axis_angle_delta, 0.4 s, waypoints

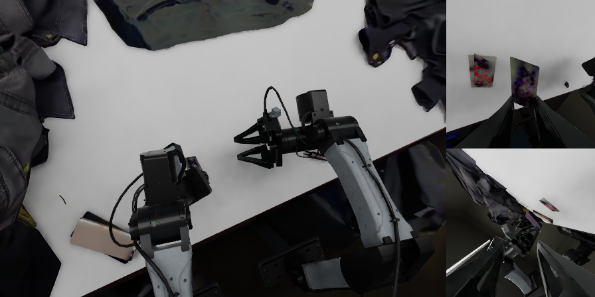R 410 -99 137, 18 95 -26, -82 -1 -58, 54. L 369 19 100, -4 -44 -90, 24 -87 42, 34. Camera 493 36 701, -12 -16 -98, -32 -93 19

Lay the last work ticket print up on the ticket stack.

right position: 0.0 -0.1 -0.1; rotation: 0.45 0.89 0.13 0.5; gripper: 5.5
left position: -1.3 1.1 -2.4; rotation: 0.81 -0.32 -0.49 20.1; gripper: 2.9
